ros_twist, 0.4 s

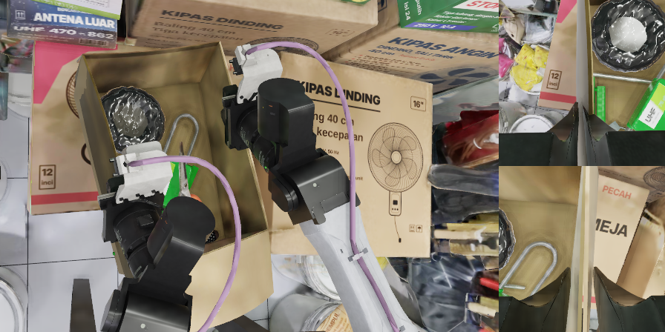R 450 10 176, 64 20 -74, 35 -93 6, 22. L 310 188 191, 73 33 -61, 31 -94 -14, 4. Camera 275 230 851, 12 -35 -93, 6 -93 36

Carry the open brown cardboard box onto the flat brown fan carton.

right_twist: {linear: {x: 0.002, y: -0.216, z: -0.008}, angular: {x: 0.01, y: 0.00, z: -0.19}}
right_gripper: {position: 0.000}
left_twist: {linear: {x: 0.043, y: -0.193, z: -0.005}, angular: {x: 0.01, y: 0.00, z: -0.21}}
left_gripper: {position: 0.000}
